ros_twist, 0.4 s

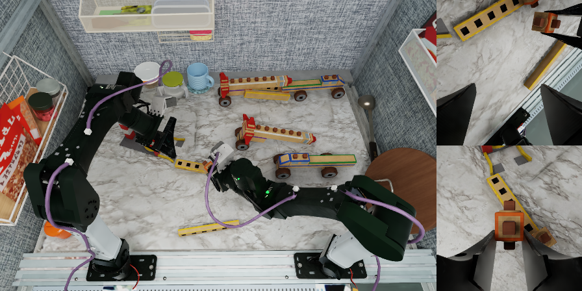R 267 35 102, 66 67 -34, 72 -70 1, 32. L 300 174 184, 6 -57 -82, -54 -71 46, 80. Camera -117 3 859, 54 1 -84, -1 -100 -2

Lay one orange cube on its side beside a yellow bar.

right_twist: {linear: {x: 0.017, y: 0.059, z: 0.048}, angular: {x: 0.29, y: -0.25, z: 0.00}}
right_gripper: {position: 0.000}
left_twist: {linear: {x: 0.025, y: -0.024, z: 0.001}, angular: {x: -0.39, y: 0.17, z: -0.02}}
left_gripper: {position: 0.081}
